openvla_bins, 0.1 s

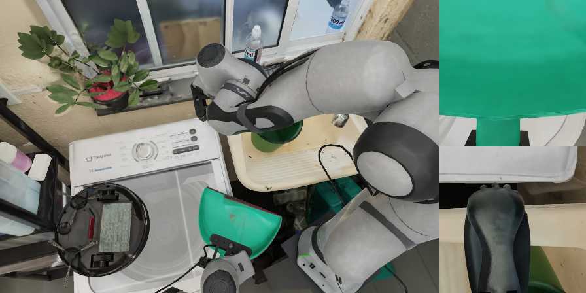R 40 -109 965, 17 28 94, -19 -93 31, 12. L 2 385 901, 1 27 96, 93 35 -11, 29. Camera 987, 0 -46 -89

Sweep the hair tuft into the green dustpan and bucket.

135 136 124 127 130 132 1 133 128 130 128 126 124 1
